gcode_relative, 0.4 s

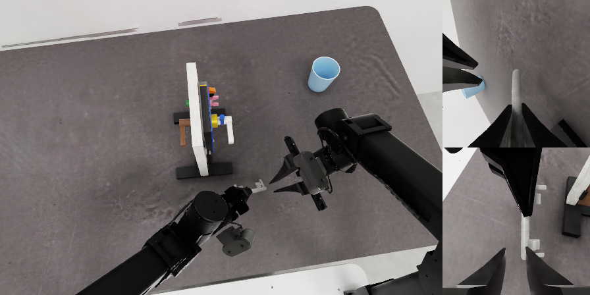R 278 -147 104, -16 75 -64, 98 22 2, 18. L 274 -75 92, 43 -70 -57, -16 57 -81, 10. Camera 149 -6 747, 35 -4 -94, -14 -99 -1

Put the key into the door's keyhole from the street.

T1 G91 G1 X0.2 Y0.4 Z0.0 A0.0 B0.0 C0.1 S18.3
T2 G91 G1 X13.1 Y82.0 Z4.7 A4.4 B11.0 C2.0 S0.0
